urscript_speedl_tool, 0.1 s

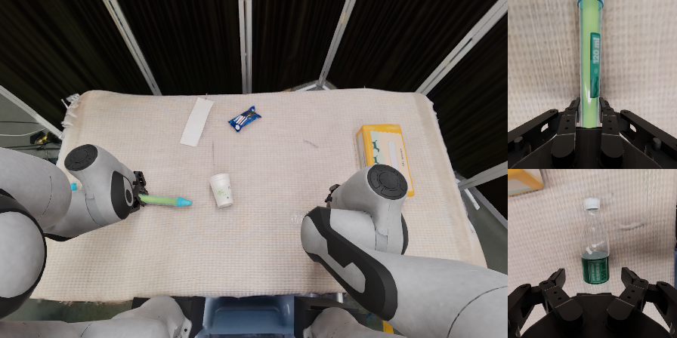R 212 752 148, -5 100 1, -18 0 -98, 85. L -361 835 224, 1 100 0, 9 0 100, 25. Camera 856, 0 93 36, 100 0 0

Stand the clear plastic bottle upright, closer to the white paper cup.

speedl(in_tool([0.002, 0.014, 0.085, -0.01, 0.00, -0.11]), a=5) # right
rq_move(1) # right
speedl(in_tool([0.001, -0.002, -0.035, 0.00, 0.00, 0.00]), a=5) # left
rq_move(104) # left
